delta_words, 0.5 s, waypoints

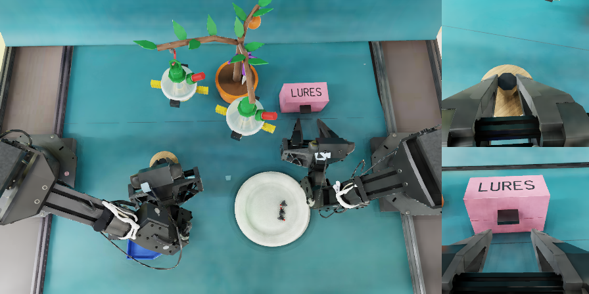R 221 744 264, 1 25 97, 100 2 -1, 44. L -133 709 155, -23 51 83, 96 1 26, 18. Camera 796, 0 97 26, 100 0 0

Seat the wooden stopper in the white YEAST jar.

R right 0 tipaway 0 open 1 L down 9 near 1 tipaway 2 ccw 1 tipleft 1 close 18
